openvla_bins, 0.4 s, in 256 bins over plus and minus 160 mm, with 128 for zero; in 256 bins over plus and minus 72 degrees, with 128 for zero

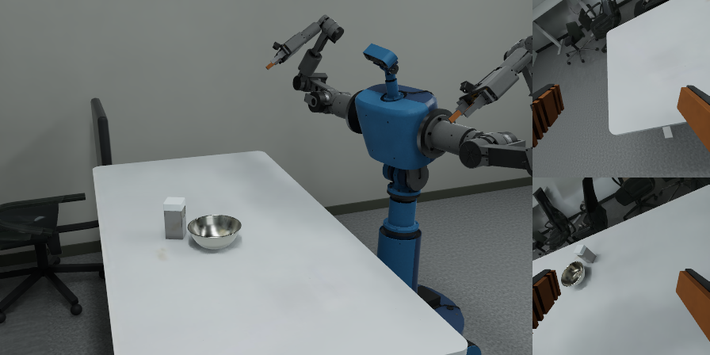R 20 -448 2236, -73 64 -25, -24 11 96, 68. L 492 -157 1438, -73 65 -22, -20 10 97, 68. Base. Head -14 45. Camera 826, 0 -94 -34

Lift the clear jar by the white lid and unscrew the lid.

128 128 128 128 128 128 255 128 128 128 128 128 128 255 144 125 131 128 128
